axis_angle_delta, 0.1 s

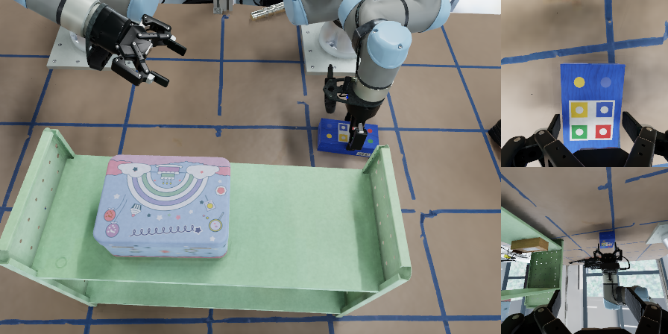R 354 -77 255, 27 87 -40, -95 30 0, 88. L 356 332 33, 0 3 -100, -99 11 1, 88. Camera 889 38 807, -49 5 -87, 1 100 5

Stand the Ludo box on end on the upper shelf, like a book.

right position: 0.0 0.0 0.0
left position: 0.0 -0.8 -0.2; rotation: 0.99 -0.13 0.00 8.8
